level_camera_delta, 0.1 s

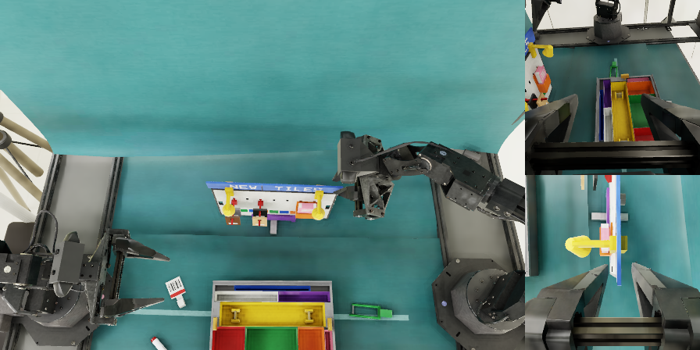R 137 783 341, -57 82 12, 5 -11 99, 22. L -189 722 145, 97 24 -3, -4 4 -100, 61. Camera 1031, -2 91 42, 100 2 0

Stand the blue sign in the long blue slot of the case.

R497508502499500499499 L487487512506492517500
